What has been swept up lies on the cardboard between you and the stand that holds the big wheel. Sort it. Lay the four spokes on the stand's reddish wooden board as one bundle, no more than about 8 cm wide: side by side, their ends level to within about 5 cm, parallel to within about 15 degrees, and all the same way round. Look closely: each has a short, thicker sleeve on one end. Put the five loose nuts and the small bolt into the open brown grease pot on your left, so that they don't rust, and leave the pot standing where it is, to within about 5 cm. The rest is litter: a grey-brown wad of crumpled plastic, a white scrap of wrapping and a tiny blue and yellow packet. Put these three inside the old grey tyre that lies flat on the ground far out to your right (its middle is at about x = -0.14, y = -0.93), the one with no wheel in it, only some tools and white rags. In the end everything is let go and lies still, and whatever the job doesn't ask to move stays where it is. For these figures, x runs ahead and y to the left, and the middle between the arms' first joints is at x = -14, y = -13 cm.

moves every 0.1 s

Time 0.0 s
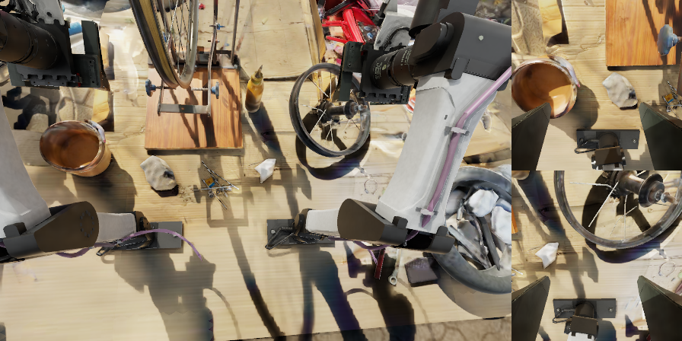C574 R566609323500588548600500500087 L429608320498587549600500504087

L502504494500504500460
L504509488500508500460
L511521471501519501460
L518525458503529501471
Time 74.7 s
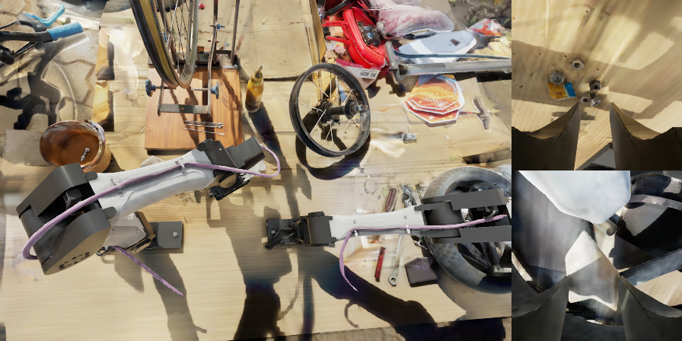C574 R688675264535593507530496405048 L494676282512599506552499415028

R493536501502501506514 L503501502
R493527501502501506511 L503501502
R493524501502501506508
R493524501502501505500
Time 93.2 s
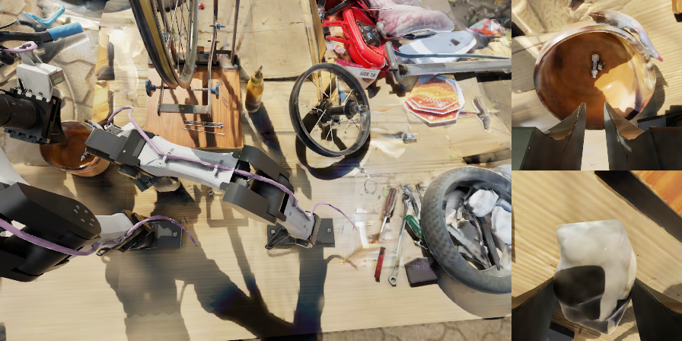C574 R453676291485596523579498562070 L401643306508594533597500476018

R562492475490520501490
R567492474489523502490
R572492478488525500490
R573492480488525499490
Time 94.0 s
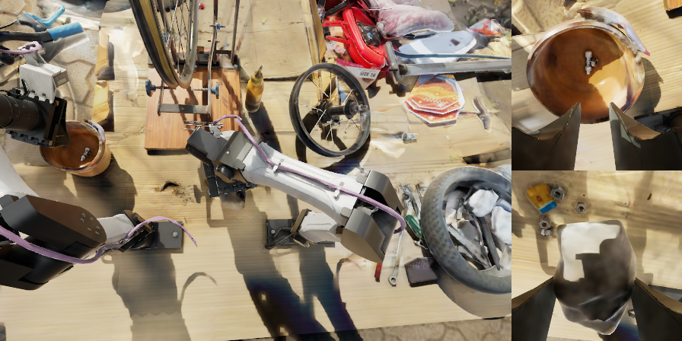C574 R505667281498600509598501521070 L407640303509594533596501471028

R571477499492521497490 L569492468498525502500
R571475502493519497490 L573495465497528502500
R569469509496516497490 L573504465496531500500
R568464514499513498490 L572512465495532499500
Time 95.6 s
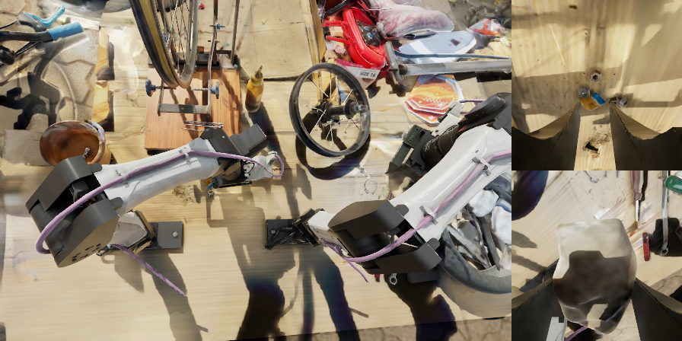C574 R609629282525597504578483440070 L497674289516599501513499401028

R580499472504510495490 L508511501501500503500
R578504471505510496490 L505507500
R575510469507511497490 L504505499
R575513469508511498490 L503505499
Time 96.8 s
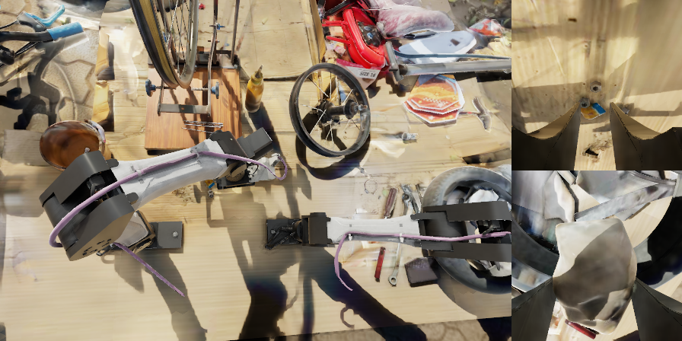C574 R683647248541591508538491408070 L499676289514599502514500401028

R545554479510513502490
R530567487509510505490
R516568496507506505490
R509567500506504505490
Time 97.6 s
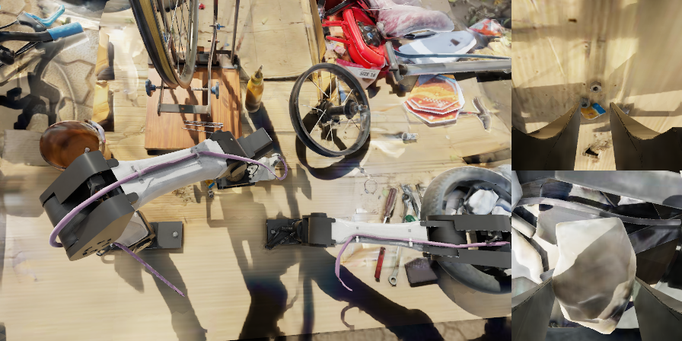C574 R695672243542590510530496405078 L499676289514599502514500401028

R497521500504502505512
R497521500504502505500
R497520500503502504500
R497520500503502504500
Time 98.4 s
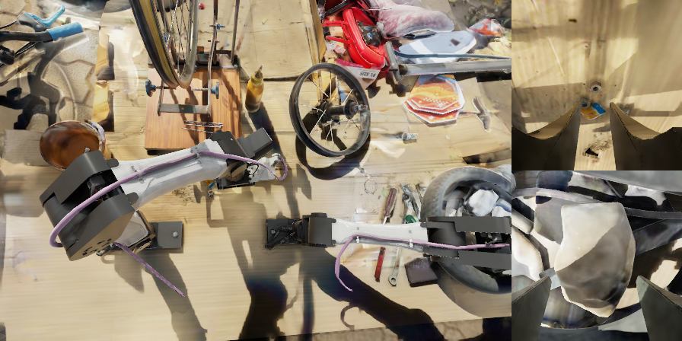C574 R692675243536592512528502404085 L499676289514599502514500401028

R499431500501500490500
R501433500501500489500
R499449500500500491500
R501464500500500493500
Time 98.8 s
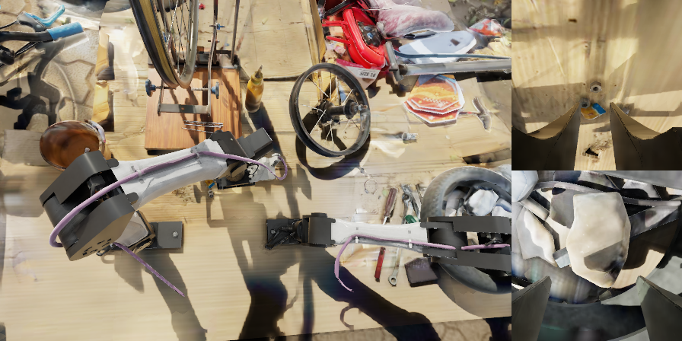C574 R691664243539591514528502404085 L499676289514599502514500401028

R502471500499500494500
R502471500499500494500
R503471499499500493500
R503471499499500493500
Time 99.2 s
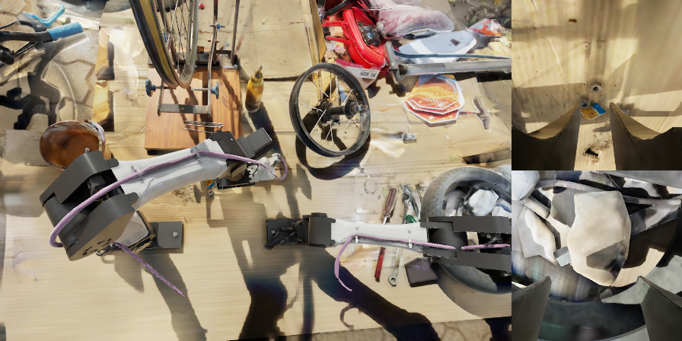C574 R691663243540591514528502404085 L499676289514599502514500401028

R503473499499500494500
R502479499499500495500
R501489499
hold
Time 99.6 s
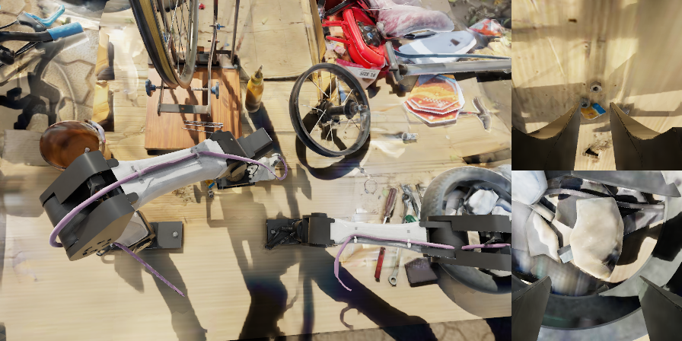C574 R692656243545588513528500404085 L499676289514599502514500401028

R500505500
R500506500
R500505500
R500506500
R500505500
R500505500
R500505500
R500505500
R500505500
R500505500 L500506500
R500505500 L500512501
R500504500 L498514499
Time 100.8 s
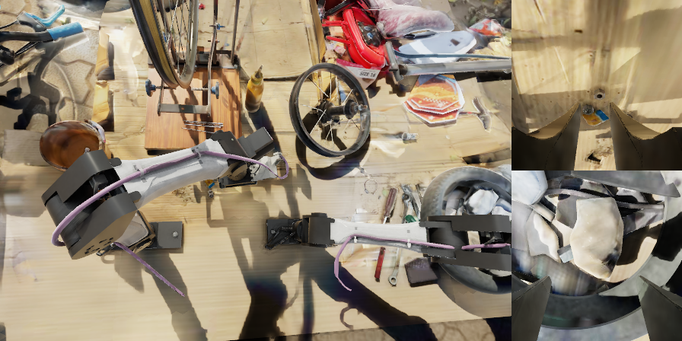C574 R692656243545588513528500404085 L501677290517599504514502401028

R500504500 L493515496498500503500
R500504500 L490513494498500504500
R500504500 L488511494498500504500
R500503500 L488509493498500504500
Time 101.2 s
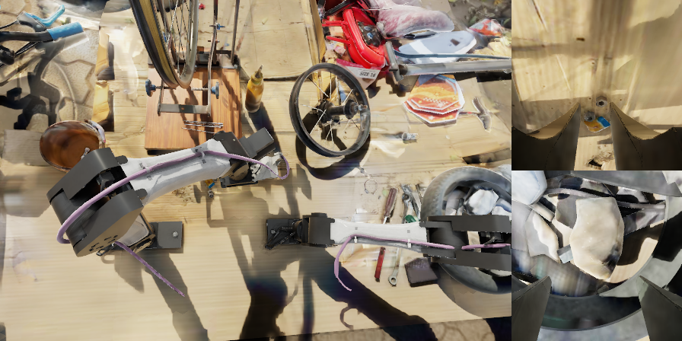C574 R692657243545589513528500404085 L502678291517599504514502401028

L489509494498500503500
L489509494498500503500
L489509493498500503500
L491506495498500503500
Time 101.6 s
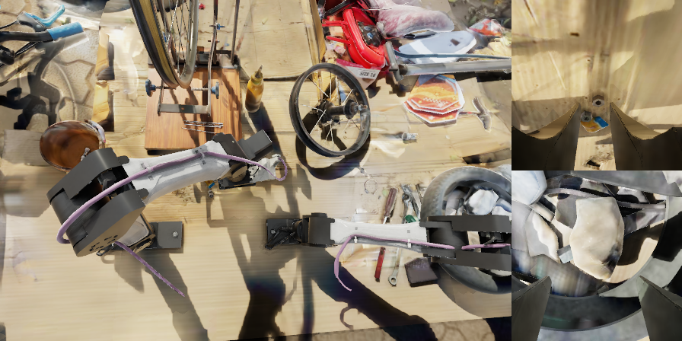C574 R692657243544589513528500404085 L500680290515599503514501401028

L495502498
L497504499
L498507499
L498508500
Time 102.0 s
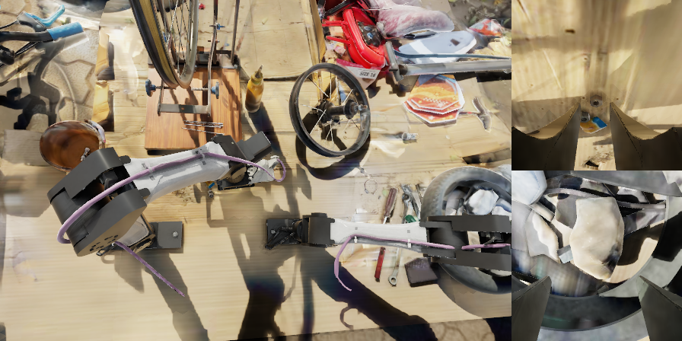C574 R692657243544589513528500404085 L499681289514599502514500401028

L499508500
L499506500
L499504500
L500502501500500500472
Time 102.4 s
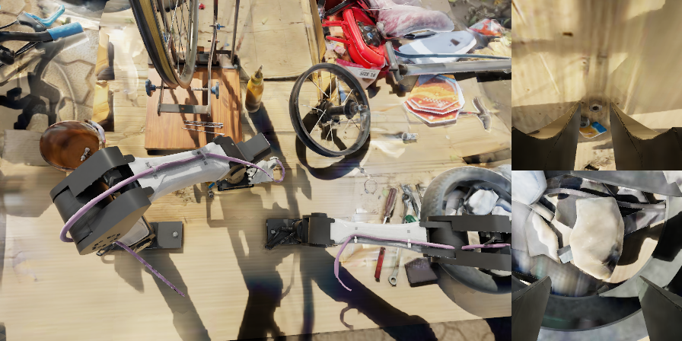C574 R692657243544589513528500404085 L499683289514599502514500401020

L500501501500500500472
L500501501500500500489
L500501501500500500491
L500501501500500500491
L500501501500500500491
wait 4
L503492502502500497491
L506483504504500494491
L508475505505500493491
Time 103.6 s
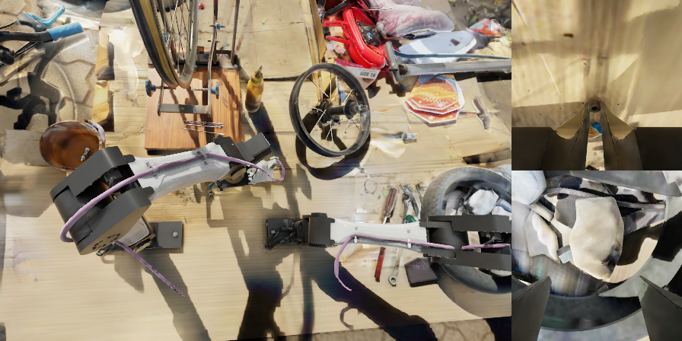C574 R692657243544589513528500404085 L499682289515599503513501401011

L509468507505500492491
L492461501501497496491
L477455496497495499491
L464446497498491495491
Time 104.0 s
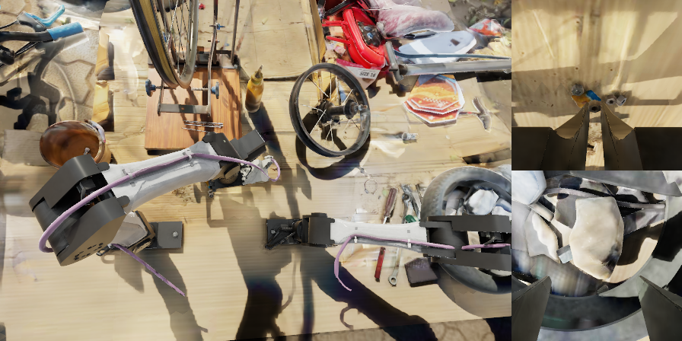C574 R692657243544589513528500404085 L492675287510599500516498401011

L459441500500488488491
L455434501503485483491
L451434499504485483491
L445441494503482486491
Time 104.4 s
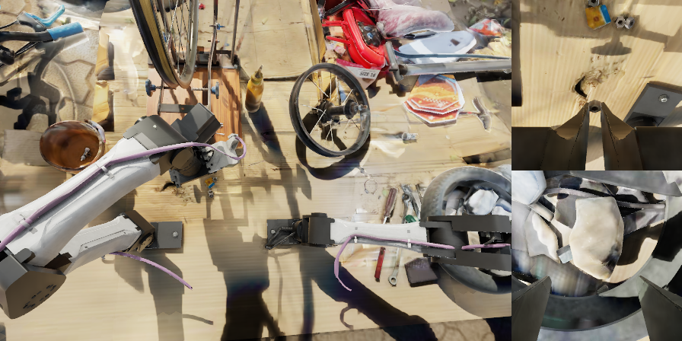C574 R692657243544589513528500404085 L475658286518598503533497406011

L444445493503481488491
L444447496506476492491
L444449499508472496491
L443455510511468499491
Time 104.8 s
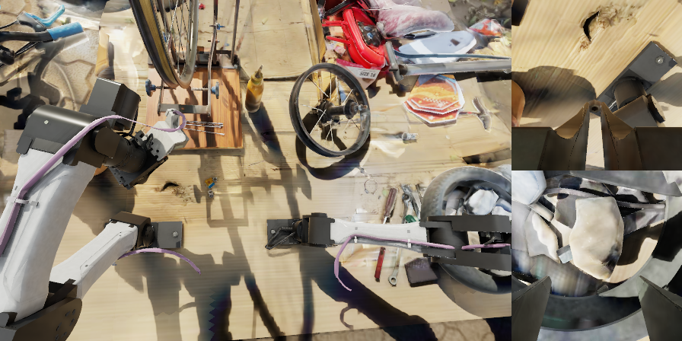C574 R692657243544589513528500404085 L449641283520597511566495425011

L441460519513466502491
L438472529512470502491
L435483535510473502491
L434496541509479500491
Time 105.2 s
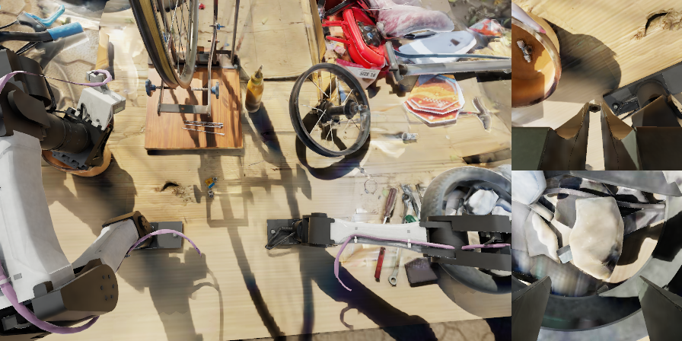C574 R692657243544589513528500404085 L426636292509596526590503457011

L436502542509483499491
L443509539508487497491
L450513536508489496491
L470527523505493495491
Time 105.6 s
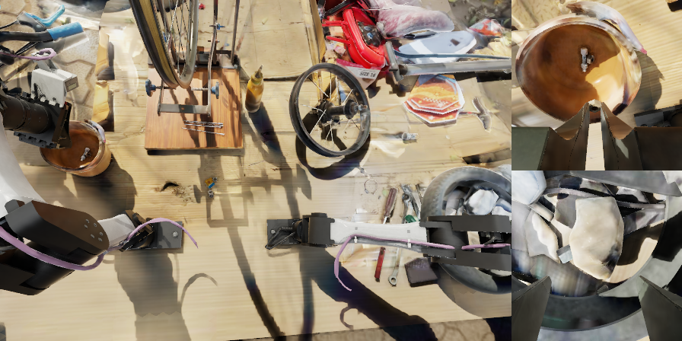C574 R692657243544589513528500404085 L404644304505595531597504474011

L486538512503496495491
L501543501501498494491
L506544497500499494491
L506530498501500496491
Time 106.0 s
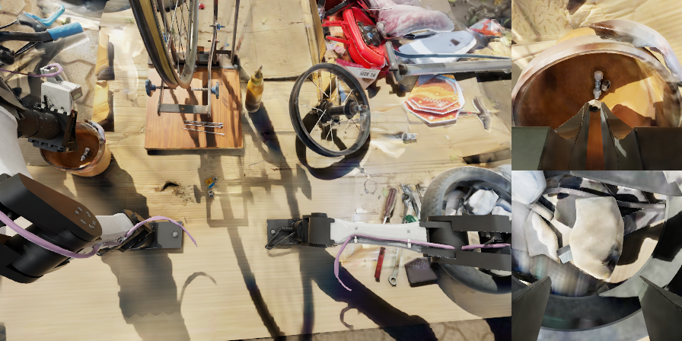C574 R692657243544589513528500404085 L401659306506595532597502476011

L506518498501500497491
L505506500502500497514
L504501500502499497507
L504498501502499498500
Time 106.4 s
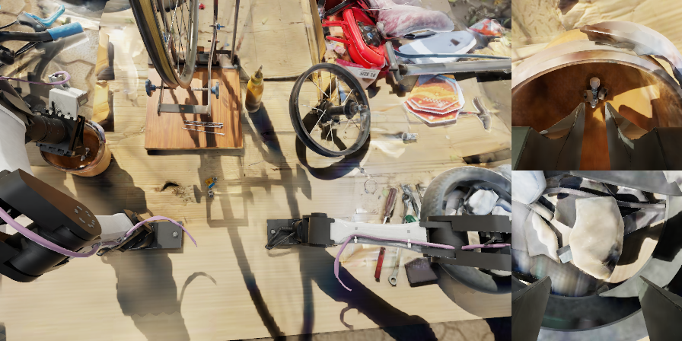C574 R692657243544589513528500404085 L401663306507595531597501476020

L504498501502499498500
L504497501502499498500
L504497501502499498500
L503497501502500498500
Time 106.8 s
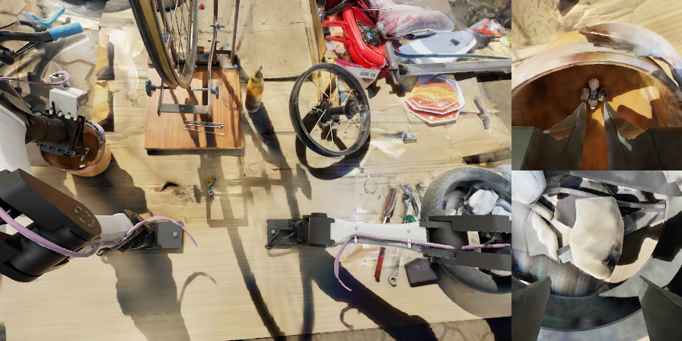C574 R692657243544589513528500404085 L402663306507595532597501476017

L503497500
L502497500
L501497499
L500498499
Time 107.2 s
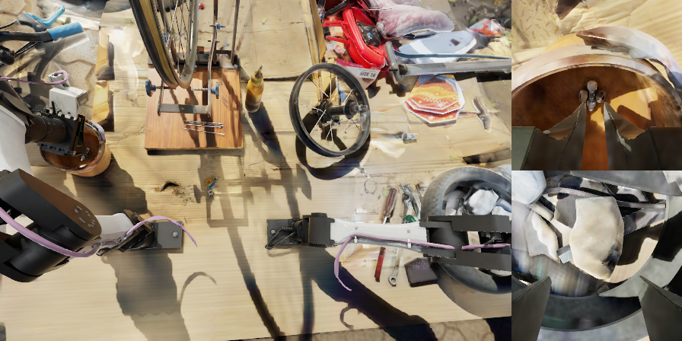C574 R692657243544589513528500404085 L402663306509594533597499476017

L500498499
L500498499
L500498499
hold
